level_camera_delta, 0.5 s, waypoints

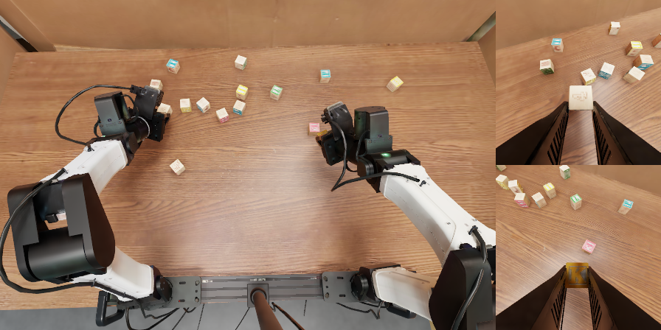R 203 675 309, -27 76 58, 90 -2 44, 29. L -241 698 388, 24 67 71, 95 0 -32, 29. Camera 790, 0 95 32, 100 0 0

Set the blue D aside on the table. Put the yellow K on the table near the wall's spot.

R567533414498518500490 L578500394500474499489
